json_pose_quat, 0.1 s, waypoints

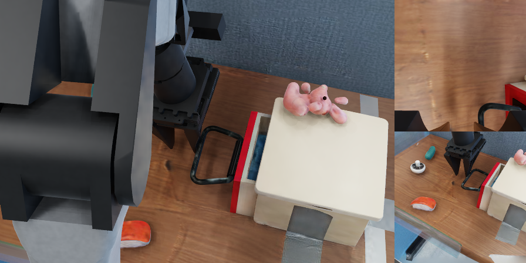R 375 17 33, 20 -19 -96, -10 -98 18, 36. Camera -11 -97 610, 58 14 -81, 23 -97 0
{"arm": {"position": [0.375, 0.017, 0.033], "rotation": [0.094, 0.989, -0.042, 0.106], "gripper": 0.036}}

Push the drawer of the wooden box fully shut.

{"arm": {"position": [0.372, -0.020, 0.043], "rotation": [0.092, 0.989, -0.031, 0.114]}}
